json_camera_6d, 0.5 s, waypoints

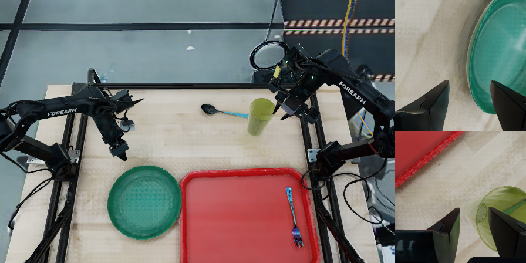R 265 -56 973, -38 56 74, -75 -66 11, 26. L -256 80 1031, 27 79 56, 43 42 -80, 37. Camera 1060, 0 -42 -91
{"right": {"position": [0.265, -0.056, 0.973], "rotation": [-0.542, 0.510, -0.668, -0.748, -0.655, 0.107], "gripper": 0.026}, "left": {"position": [-0.256, 0.080, 1.031], "rotation": [0.863, -0.451, 0.228, 0.430, 0.419, -0.800], "gripper": 0.037}}

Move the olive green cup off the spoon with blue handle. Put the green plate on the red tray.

{"right": {"position": [0.274, -0.088, 0.981], "rotation": [-0.575, 0.470, -0.669, -0.697, -0.711, 0.099], "gripper": 0.027}, "left": {"position": [-0.256, 0.080, 1.031], "rotation": [0.863, -0.451, 0.228, 0.430, 0.419, -0.800], "gripper": 0.036}}
